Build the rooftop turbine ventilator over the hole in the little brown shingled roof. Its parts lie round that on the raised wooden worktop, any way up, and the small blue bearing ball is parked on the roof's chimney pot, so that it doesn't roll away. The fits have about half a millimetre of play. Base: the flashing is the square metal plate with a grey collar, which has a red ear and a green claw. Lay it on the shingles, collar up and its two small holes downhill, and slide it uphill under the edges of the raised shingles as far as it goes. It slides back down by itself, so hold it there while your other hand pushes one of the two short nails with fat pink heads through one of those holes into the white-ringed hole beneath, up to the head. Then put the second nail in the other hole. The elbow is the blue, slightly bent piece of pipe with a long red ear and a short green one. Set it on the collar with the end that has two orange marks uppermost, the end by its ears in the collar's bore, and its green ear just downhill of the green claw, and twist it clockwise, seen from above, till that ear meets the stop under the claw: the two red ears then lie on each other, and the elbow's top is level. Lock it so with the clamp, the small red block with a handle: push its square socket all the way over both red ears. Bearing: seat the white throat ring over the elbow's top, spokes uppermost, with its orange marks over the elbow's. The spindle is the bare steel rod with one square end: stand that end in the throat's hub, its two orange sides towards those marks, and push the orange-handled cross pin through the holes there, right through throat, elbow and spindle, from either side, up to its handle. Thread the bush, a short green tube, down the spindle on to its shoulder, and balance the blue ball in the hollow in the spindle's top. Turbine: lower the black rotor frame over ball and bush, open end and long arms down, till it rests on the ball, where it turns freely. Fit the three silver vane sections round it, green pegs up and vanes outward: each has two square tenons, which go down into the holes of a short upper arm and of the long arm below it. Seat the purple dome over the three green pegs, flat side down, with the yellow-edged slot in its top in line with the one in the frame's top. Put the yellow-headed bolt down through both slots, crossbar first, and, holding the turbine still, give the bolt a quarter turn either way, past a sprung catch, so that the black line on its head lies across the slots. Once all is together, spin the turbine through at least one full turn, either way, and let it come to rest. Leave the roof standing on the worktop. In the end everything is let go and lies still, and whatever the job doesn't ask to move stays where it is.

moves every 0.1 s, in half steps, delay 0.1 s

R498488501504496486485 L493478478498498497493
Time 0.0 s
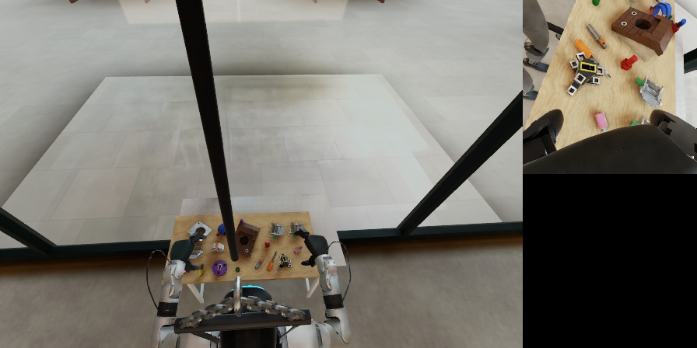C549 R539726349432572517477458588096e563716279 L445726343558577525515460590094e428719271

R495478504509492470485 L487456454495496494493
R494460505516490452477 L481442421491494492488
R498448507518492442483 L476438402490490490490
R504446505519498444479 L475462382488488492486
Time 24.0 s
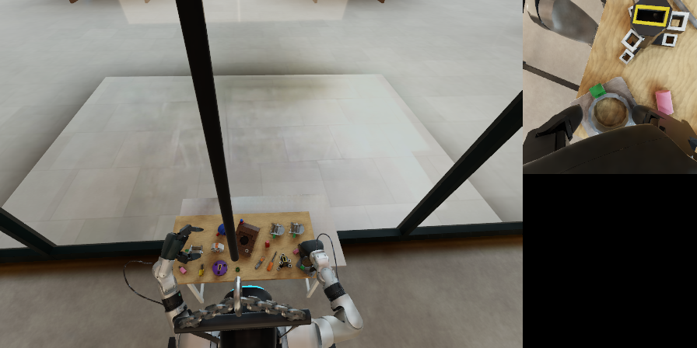C549 R549740340484595474461518590058e569705284 L445700337584540536508424564081e439725280

R501444504504502502505 L421528461523450538500
R502450506505514496505 L427536476519458536500
R506460508505526493505 L432544485515464532500
R509474508508544494505 L449546490507474522500
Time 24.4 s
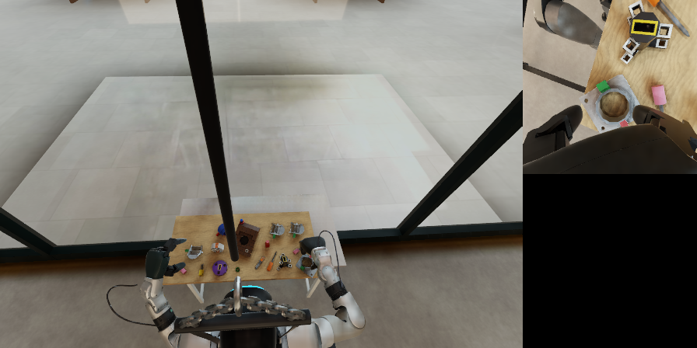C549 R549733340483595476465517592058e570703285 L434703333565548559509418557081e439727272

R508488507509556495505 L461548490502482516500
R502498503511558501505 L478534492499490508500
R501500502512554506500 L488522494497494505500
R500508500511542507500 L493512495
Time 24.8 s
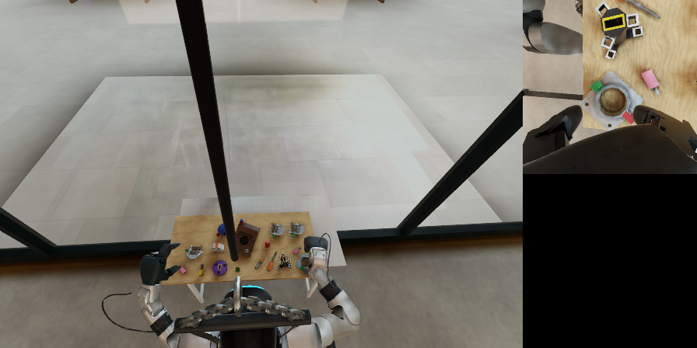C549 R549732341478596485495514599059e568706287 L428709332554551567511417554081e439727270

R498514501509532508500 L495510494
R498510501505518503500 L496510495
R501504502503508500500 L496510495
L498506497
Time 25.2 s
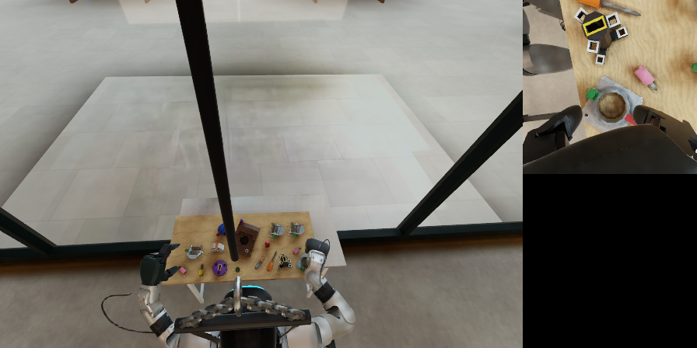C549 R549734340472596493512511599059e566709288 L428710332553552567511417555081e439727269

L498504497
hold
hold
hold
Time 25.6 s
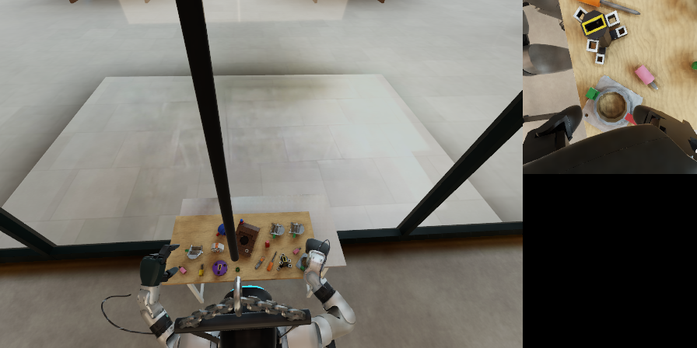C549 R549734340472596493512511599059e566709288 L428710331553552567511418556081e439727269

hold
hold
R500510500
R500518500
R500524500
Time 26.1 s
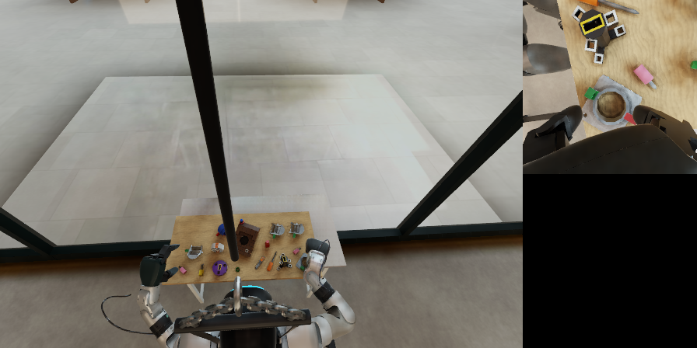C549 R549735341472596494513510599059e565709287 L428710331553552567511418556081e439727269

R500520500
R499520498
R500520497
R499522496
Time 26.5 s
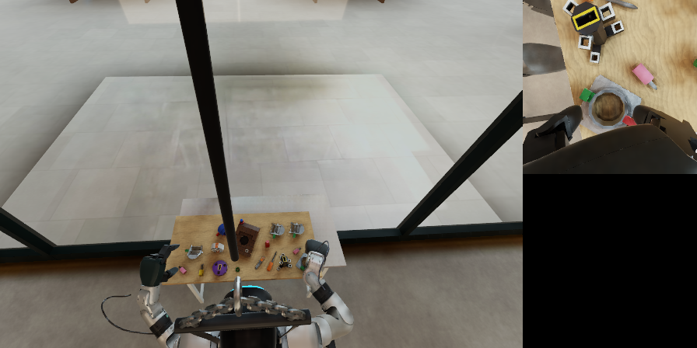C549 R549738341473596495513509599059e564711287 L428710331553552567511418556081e439727269

R499520498
R498514497
R498510497
R496506495
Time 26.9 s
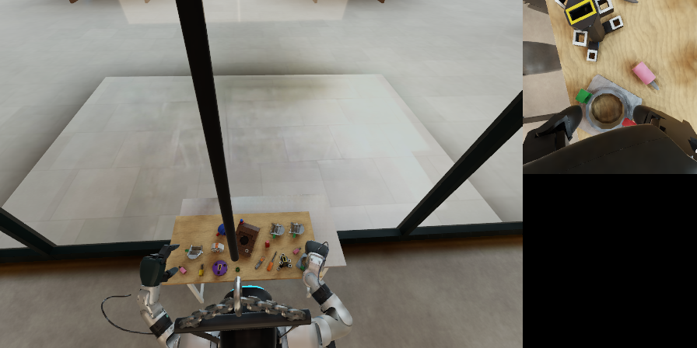C549 R549740341473596495513509599059e564712286 L428710331553552567511418556081e439727269

R498506497
R496506495
R498506497498500501460
R498504497498500501460
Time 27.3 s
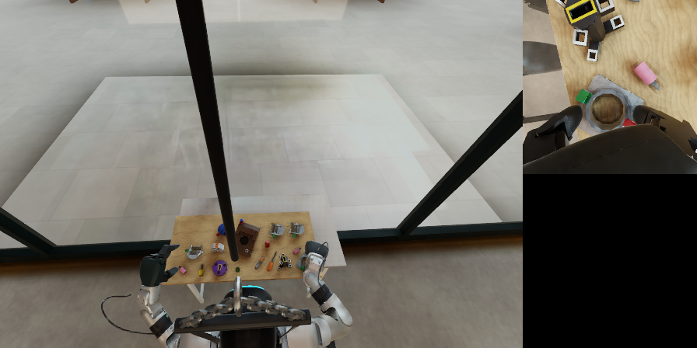C549 R549740341473596494513509599056e564712286 L428710331553552567511418556081e439727269

R499502498500500500460
R498502497500500500460
R498502497500500500460
R499502498500500500460
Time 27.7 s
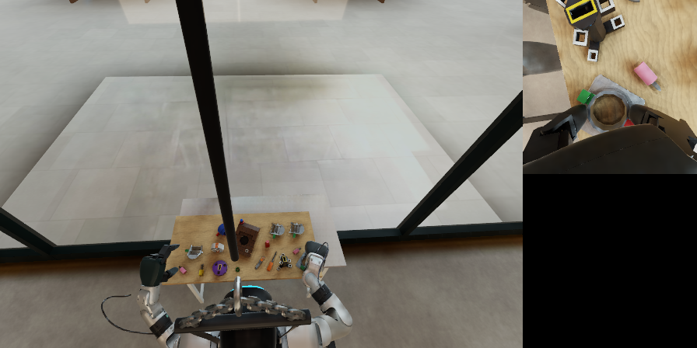C549 R549740341473596495513509599048e564712286 L428710331553552567511418556081e439727269

hold
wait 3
R499490498
R499480498
R499460498500498500490
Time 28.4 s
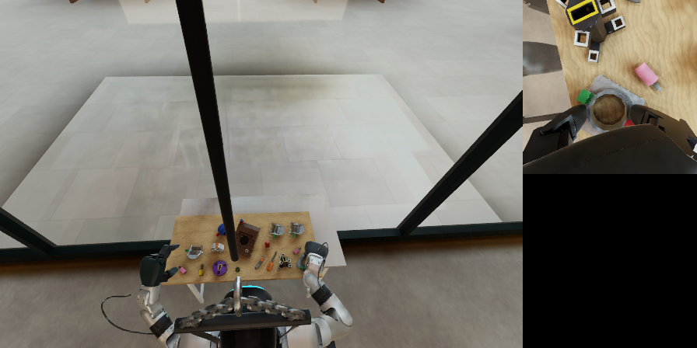C549 R548740340472596492512511599048e564711286 L428710331553552567511418556081e439727269

R502442503
R504468505
R505504506
R505518506
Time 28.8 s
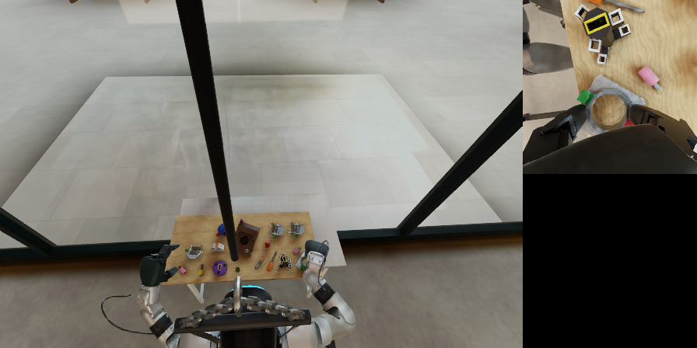C549 R548737339472596492511511599048e565710287 L428710331553552567511418556081e439727269

R508514507
R506502508
R505498506
R505494506
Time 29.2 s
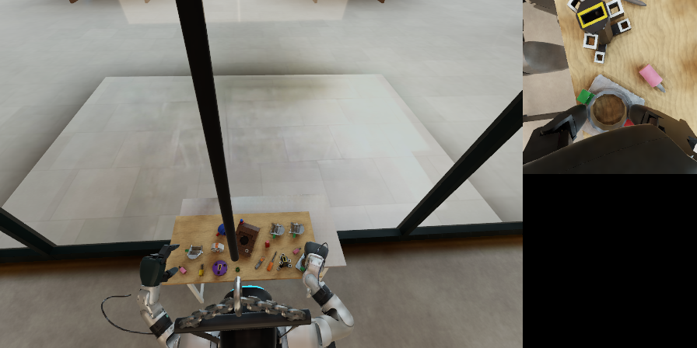C549 R549739340473596493512511599048e564711286 L428710331553552567511418556081e439727269

R503494508
R502494506
R504492505
R502492506
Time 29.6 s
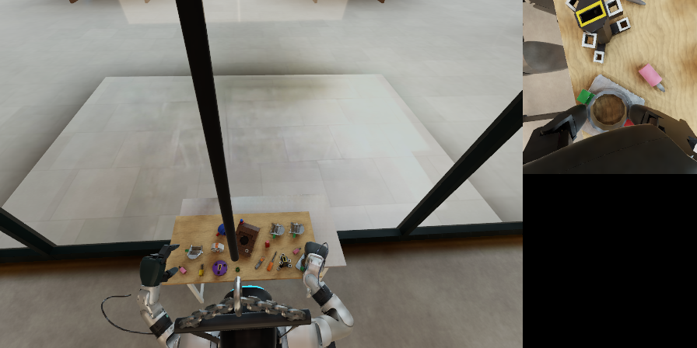C549 R549739340473596493512510599048e564711286 L428710331553552567511418556081e439727269

R501494504
R502496503
hold
hold
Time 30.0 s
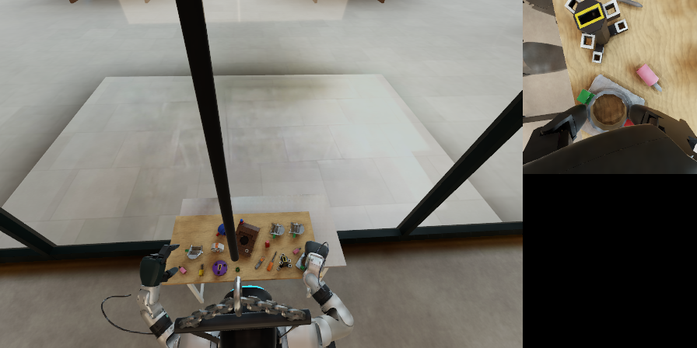C549 R549738340473596494512509599048e564711286 L428710331553552567511418556081e439727269

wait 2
R500506500
R500512500
R500516500
R498514497
